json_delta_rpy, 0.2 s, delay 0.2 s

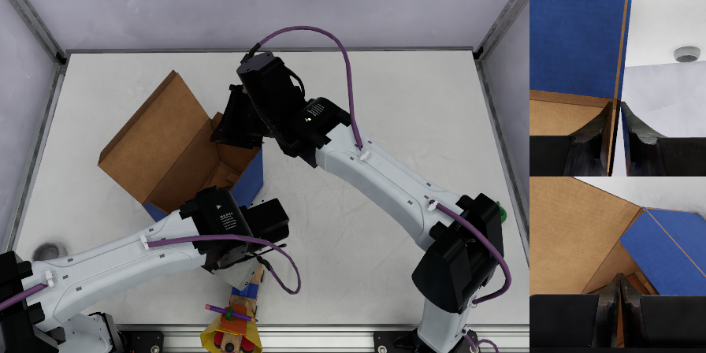R 358 95 231, 46 65 -61, 14 -73 -67, 0. L 197 157 191, 34 36 -87, -84 53 -11, 9. Camera -25 -3 869, 42 1 -91, 0 -100 -1

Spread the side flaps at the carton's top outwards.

{"right": {"position": {"x": 7.1, "y": -3.8, "z": 1.4}, "rotation": {"roll": -0.1, "pitch": -0.3, "yaw": 0.1}}, "left": {"position": {"x": -0.7, "y": 0.1, "z": 0.0}, "rotation": {"roll": -1.7, "pitch": -3.1, "yaw": 0.0}, "grip": 0.10}}
